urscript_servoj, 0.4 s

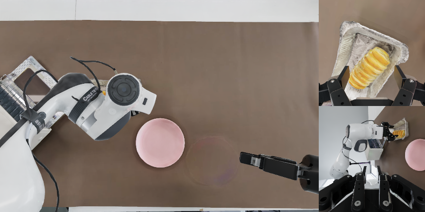R joints 12 -42 -12 -148 69 113 -14, 386 -197 399, 19 93 -32, -2 -32 -95, 26. L joints -10 20 -28 -105 23 123 21, 570 124 103, 10 15 -98, -90 -40 -15, 78. Camera 451 -3 874, 11 1 -99, 0 -100 0
servoj([0.2139, -0.7353, -0.2021, -2.5875, 1.2006, 1.9691, -0.2369]) # right
rq_move(180) # right
servoj([-0.1692, 0.3566, -0.4816, -1.8305, 0.4035, 2.1427, 0.3688]) # left
rq_move(29) # left

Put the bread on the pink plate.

servoj([0.2383, -0.7867, -0.2094, -2.5304, 1.3148, 1.9534, -0.1469]) # right
rq_move(181) # right
servoj([-0.0689, 0.3331, -0.5308, -1.8606, 0.3114, 2.1670, 0.7159]) # left
rq_move(30) # left
